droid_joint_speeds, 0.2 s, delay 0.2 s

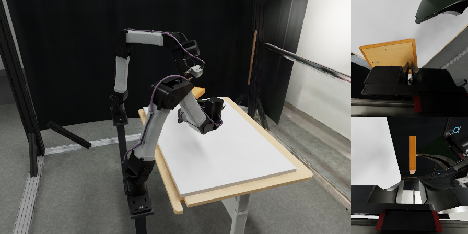R joints 23 115 55 49 -77 -96, 355 11 156, -17 98 -4, 7 5 100, 45. L joints -29 100 98 -68 10 23, 311 118 195, 22 -32 -92, -82 -58 0, 6. Camera -74 -1043 731, 25 83 -49, 96 -29 0

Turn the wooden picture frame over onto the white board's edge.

[0.23, 0.07, 0.11, 0.02, 0.20, 0.11, 0.49, 0.00, 0.00, 0.00, 0.00, 0.00, 0.00, 1.00]
